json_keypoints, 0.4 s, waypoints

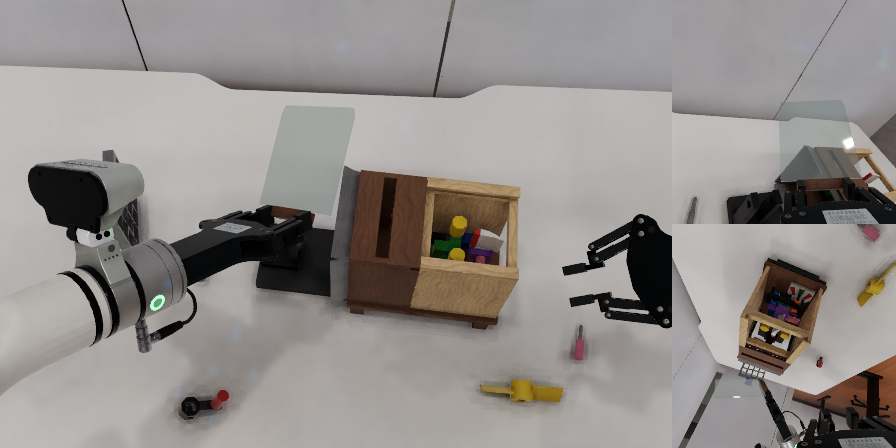R 326 -144 228, -4 87 -49, -93 -21 -31, 21. L 404 116 175, 62 -60 -51, -36 -79 49, 44. Camera 94 51 776, 46 2 -89, 4 -100 0
{"right": {"points": [330.9, -248.7, 286.5, 345.1, -139.7, 234.3, 307.5, -148.3, 221.8]}, "left": {"points": [329.7, 187.8, 236.0, 392.3, 90.5, 190.9, 415.6, 140.8, 159.6]}}

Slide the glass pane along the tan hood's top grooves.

{"right": {"points": [296.2, -213.9, 285.2, 302.4, -92.5, 279.7, 269.7, -98.6, 256.6]}, "left": {"points": [256.1, 172.1, 264.5, 316.2, 65.2, 267.0, 342.1, 90.8, 232.1]}}
